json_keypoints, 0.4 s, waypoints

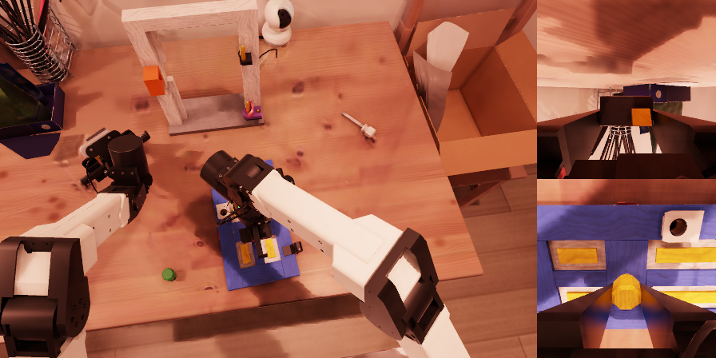R 360 -6 45, 1 1 -100, 100 5 1, 26. L 605 307 51, 77 53 -35, -57 82 0, 50. Camera 152 -4 752, 40 -7 -91, -16 -99 0
{"right": {"points": [359.1, -6.9, 165.3, 337.3, -7.2, 45.1, 383.0, -4.9, 45.5]}, "left": {"points": [512.7, 243.4, 92.6, 585.4, 336.0, 50.6, 625.0, 278.5, 50.5]}}

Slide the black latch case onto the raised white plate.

{"right": {"points": [359.2, -6.9, 159.1, 348.4, -7.5, 39.2, 368.4, -6.5, 39.0]}, "left": {"points": [505.3, 230.9, 132.4, 598.9, 287.0, 80.7, 608.7, 262.2, 78.3]}}
